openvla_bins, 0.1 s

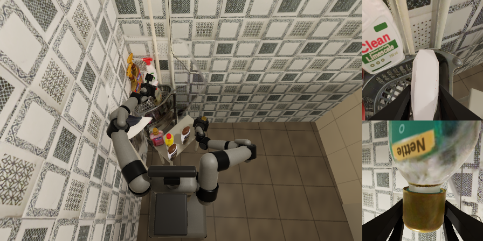R 164 -16 1339, 36 -58 73, -92 -34 18, 40. L -188 -231 1290, 33 -40 85, 92 35 -19, 30. Camera 1229, 0 -47 -88

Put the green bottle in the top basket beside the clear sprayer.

128 127 127 130 128 128 0 128 126 126 128 128 128 0
